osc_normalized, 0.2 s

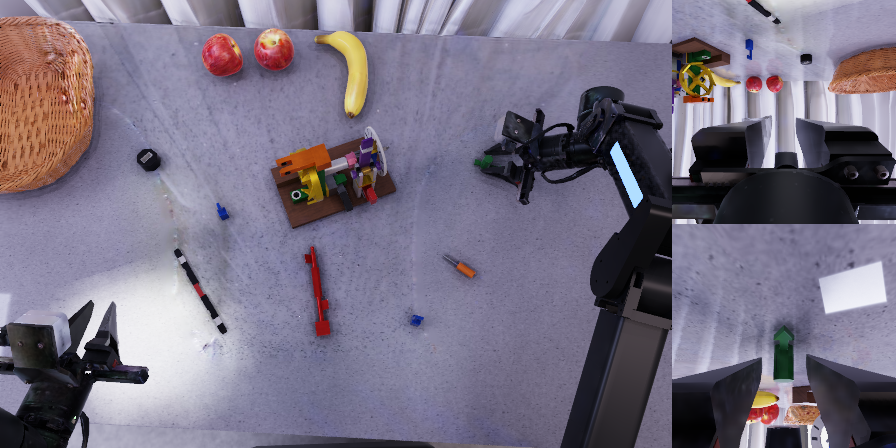R 532 -291 18, 25 67 -70, -94 34 -1, 35. L 256 284 191, 91 -9 -41, 10 100 0, 25. Camera 156 -5 766, 34 -1 -94, -3 -100 0

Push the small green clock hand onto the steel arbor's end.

[-0.001, 0.002, -0.005, 0.002, 0.001, 0.008, 0.42, 0.000, 0.000, 0.000, 0.000, 0.000, 0.000, 0.40]
